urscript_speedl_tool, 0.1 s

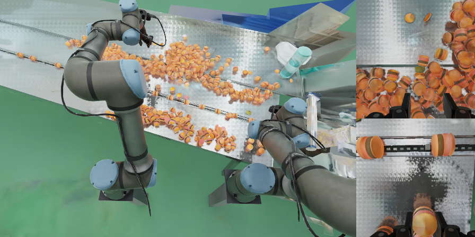R 470 972 406, -1 100 0, 95 1 -31, 31. L -187 815 918, 10 95 29, 95 0 -32, 43. Camera 999, 1 88 47, 100 -1 0

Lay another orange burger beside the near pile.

speedl(in_tool([0.000, 0.002, 0.019, 0.00, 0.00, 0.02]), a=5) # right
rq_move(242) # right
speedl(in_tool([0.000, 0.000, 0.000, 0.00, 0.00, 0.00]), a=5) # left
rq_move(128) # left
